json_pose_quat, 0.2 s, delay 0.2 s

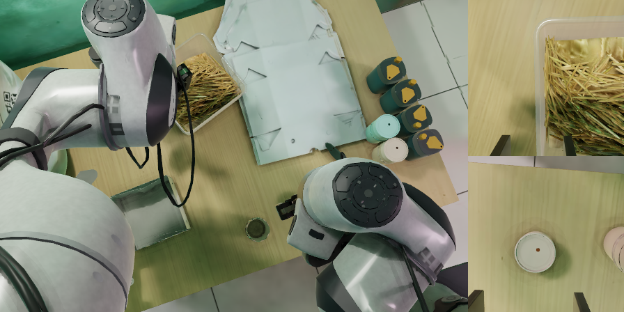R 308 -113 122, 3 0 -100, -10 99 0, 70. L 562 102 133, 0 1 -100, 36 -93 -1, 45. Camera 316 32 869, 15 -4 -99, -28 -96 0
{"right": {"position": [0.308, -0.113, 0.122], "rotation": [0.013, -0.051, 0.999, -0.002], "gripper": 0.070}, "left": {"position": [0.562, 0.102, 0.133], "rotation": [0.003, -0.983, -0.184, -0.001], "gripper": 0.045}}

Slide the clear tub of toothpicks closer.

{"right": {"position": [0.303, -0.116, 0.128], "rotation": [0.016, -0.051, 0.999, 0.001]}, "left": {"position": [0.561, 0.100, 0.134], "rotation": [-0.001, -0.983, -0.185, 0.000], "gripper": 0.044}}
